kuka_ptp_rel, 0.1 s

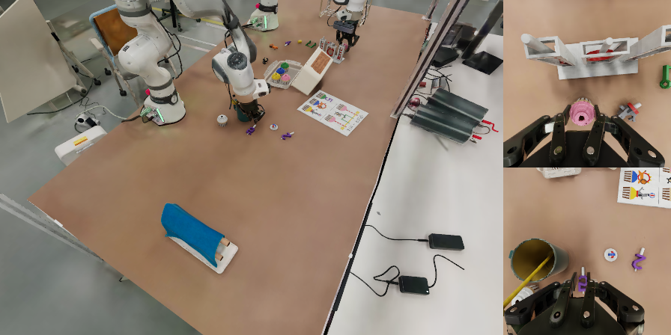R joints 4 5 7 -151 36 155 -108, 418 -415 58, 1 26 -97, 100 -5 0, 26. L joints -8 28 -2 -121 4 149 91, 574 435 22, 0 0 -100, -97 23 0, 53. Camera 861 -1148 858, -32 50 -81, 86 50 -3

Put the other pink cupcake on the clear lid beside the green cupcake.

R: PTP_REL {A1 -0.06, A2 1.06, A3 0.43, A4 0.29, A5 0.78, A6 0.79, A7 -0.59}
R: GRIP(26.1)
L: GRIP(52.0)
